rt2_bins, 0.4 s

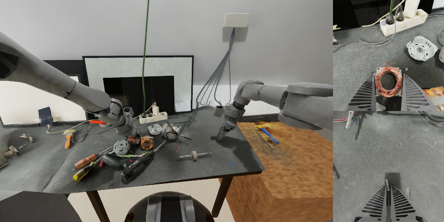R 399 -295 17, 7 20 -98, 94 -35 0, 7. L 389 218 33, 54 -5 -84, -10 -99 0, 72. Base. Camera -242 22 563, 87 0 -49, 1 -100 1

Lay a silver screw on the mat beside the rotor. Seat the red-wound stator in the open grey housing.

0 127 124 130 127 129 126 255 129 128 129 128 128 128 191 128 128 128
